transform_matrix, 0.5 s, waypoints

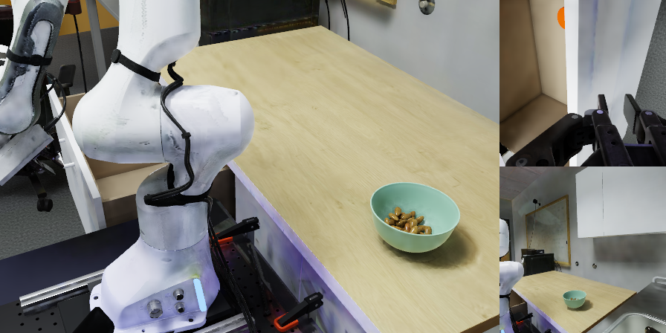R -129 429 -21, 51 25 -82, -85 0 -53, 23. Camera -209 -665 642, 39 74 -55, 89 -46 0
matrix: 0.132 -0.849 0.512 -0.129 -0.967 0.002 0.253 0.429 -0.216 -0.528 -0.821 -0.021; gripper: 0.023

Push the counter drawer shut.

matrix: 0.140 -0.758 0.636 -0.112 -0.971 0.019 0.237 0.472 -0.191 -0.652 -0.734 -0.112; gripper: 0.024
